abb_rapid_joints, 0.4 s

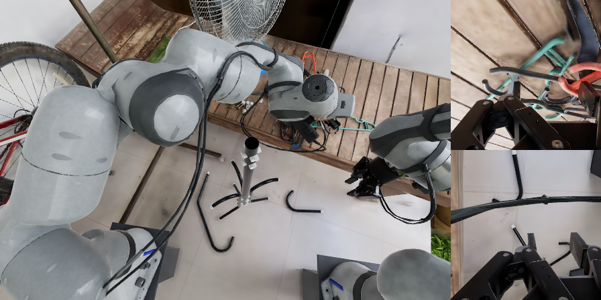R joints -39 7 29 -161 23 150 -115, 293 -338 355, -21 29 -93, -97 6 24, 42. L joints -23 58 -26 -85 61 162 -36, 552 -260 365, 36 -35 -86, 76 64 6, 65. Camera 69 1 1067, 40 12 -91, 15 -99 -6
T_ROB_R: MoveAbsJ [-38.6,7.0,28.7,-161.3,22.9,150.3,-114.9], vmax, fine, tool0;
T_ROB_R: g_MoveTo 41.7;
T_ROB_L: MoveAbsJ [-22.9,57.5,-26.0,-85.5,61.0,162.4,-35.6], vmax, fine, tool0;
T_ROB_L: g_MoveTo 64.9;

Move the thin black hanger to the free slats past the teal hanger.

T_ROB_R: MoveAbsJ [-39.1,5.9,28.3,-153.2,19.7,141.7,-113.8], vmax, fine, tool0;
T_ROB_R: g_MoveTo 48.4;
T_ROB_L: MoveAbsJ [-22.9,57.9,-26.0,-85.5,60.9,162.4,-35.5], vmax, fine, tool0;
T_ROB_L: g_MoveTo 65.3;
